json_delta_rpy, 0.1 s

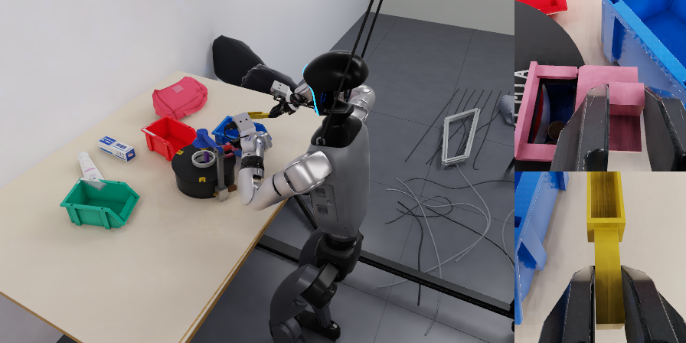R 337 -284 92, 73 22 -64, 33 -94 5, 12. L 338 -67 104, 78 -37 -51, -43 -90 0, 17. Camera -285 827 881, 40 -66 -64, -85 -52 0

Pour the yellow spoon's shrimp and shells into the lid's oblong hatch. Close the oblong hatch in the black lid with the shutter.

{"right": {"position": {"x": -9.1, "y": -12.4, "z": -15.6}, "rotation": {"roll": 1.0, "pitch": -1.3, "yaw": -3.4}, "grip": 0.00}, "left": {"position": {"x": 0.1, "y": 0.7, "z": -3.7}, "grip": 0.00}}
